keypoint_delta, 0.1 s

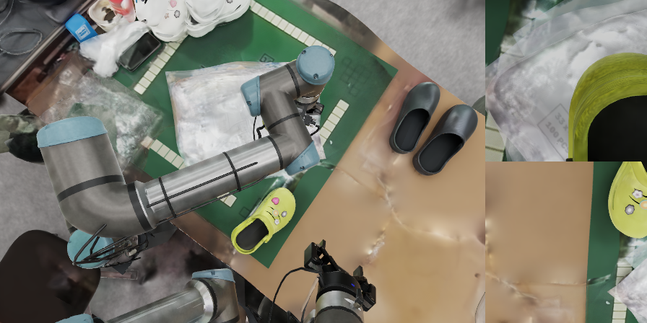R 209 712 -91, 28 88 38, -81 1 58, 88. L 160 903 299, 4 100 2, -93 3 37, 7. Camera 1138, 0 99 16, 100 0 0

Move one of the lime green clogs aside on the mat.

L507521592524498507505498502
